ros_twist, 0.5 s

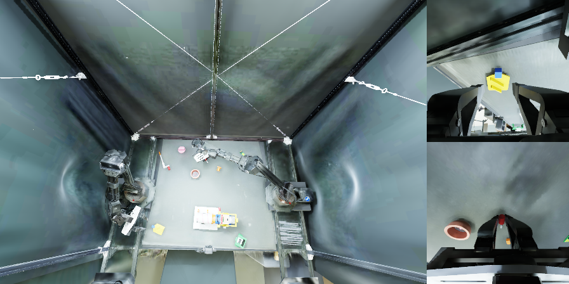R 248 42 31, -2 -2 -100, 60 -80 0, 12. L -188 385 67, -17 -47 -87, 94 -35 0, 38. Camera -196 16 1252, 43 -2 -90, 1 -100 3

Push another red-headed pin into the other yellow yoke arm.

right_twist: {linear: {x: 0.000, y: 0.000, z: 0.002}, angular: {x: 0.00, y: 0.00, z: 0.00}}
right_gripper: {position: 0.000}
left_twist: {linear: {x: 0.000, y: 0.000, z: 0.000}, angular: {x: 0.00, y: 0.00, z: 0.00}}
left_gripper: {position: 0.039}
